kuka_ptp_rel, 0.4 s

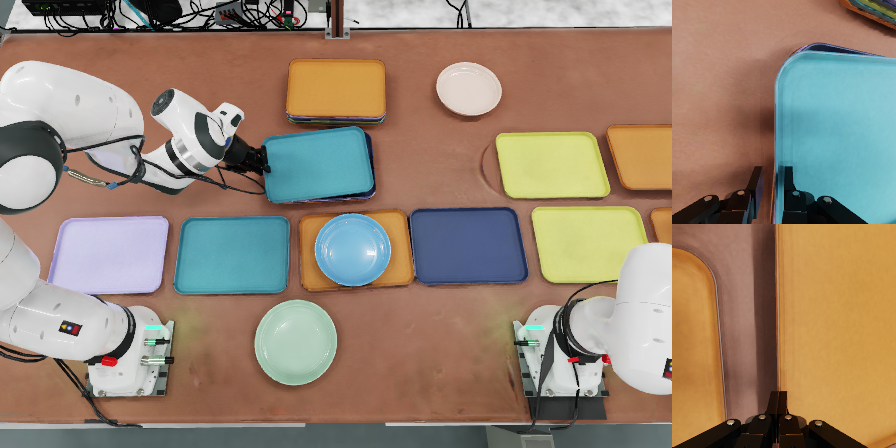R joints -111 38 51 -131 -27 166 -133, 380 -976 53, 41 0 -91, 91 0 41, 3. L joints -16 19 -17 -137 -57 163 15, 445 220 46, 6 -43 -90, 13 -89 43, 21. Camera -102 10 1043, 36 1 -93, 0 -100 -1

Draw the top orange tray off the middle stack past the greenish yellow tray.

R: PTP_REL {A1 0.55, A2 1.64, A3 -1.52, A4 0.82, A5 -1.59, A6 0.72, A7 0.06}
R: GRIP(0.1)
L: PTP_REL {A1 0.00, A2 0.09, A3 -0.03, A4 0.04, A5 -0.10, A6 0.07, A7 0.09}
L: GRIP(21.7)
